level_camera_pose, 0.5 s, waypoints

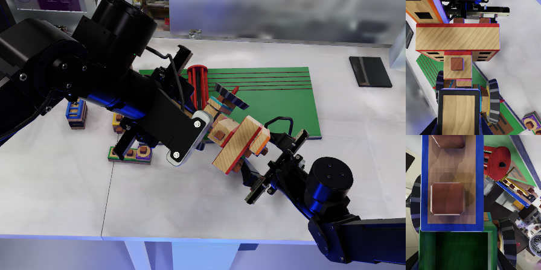R 120 574 384, -62 12 78, -56 62 -55, 52. L -5 426 328, 59 76 27, -54 62 -57, 31. Camera 700, 4 82 57, 100 -5 0
R530644346438512578444562445052 L499607332559576527446562443031

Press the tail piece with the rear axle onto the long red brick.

R530644346438512578444562445011 L499606332560575528447564444000
